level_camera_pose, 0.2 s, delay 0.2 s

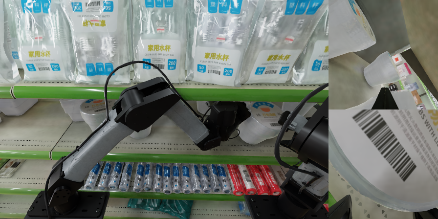R 417 421 446, -25 63 74, 53 -54 65, 62. L 297 367 556, 64 -7 77, 32 -89 -34, 0. Camera 512, 0 57 82, 100 0 0
R604605362475563574553446565062 L574592389564493577532411466000

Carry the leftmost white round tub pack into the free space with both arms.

R612601368467553578558446561062 L594594384576493565525411461000
